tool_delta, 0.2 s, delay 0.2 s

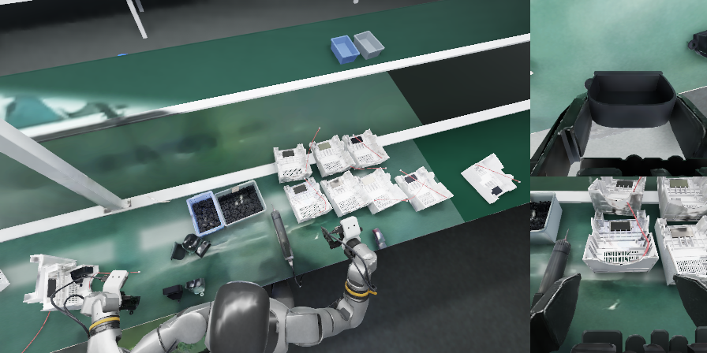R 257 858 216, -29 61 73, 94 4 34, 82. L -439 940 -22, 2 100 2, 100 -2 -3, 58. Camera 1031, 2 91 42, 100 -2 0

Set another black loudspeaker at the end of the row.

R500500500 L483473524501498466460
